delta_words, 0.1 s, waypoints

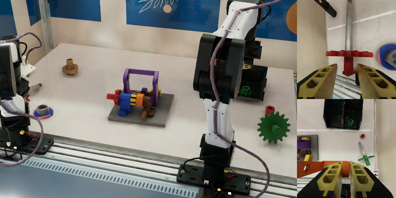R 277 516 1041, 12 88 45, 97 0 -26, 12. L -470 681 1148, -25 86 44, 88 39 -27, 42. Camera 756, 0 52 85, 100 0 0

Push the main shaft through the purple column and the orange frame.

R away 1 tipaway 0 close 12 L down 4 away 2 tipnear 1 cw 1 open 1
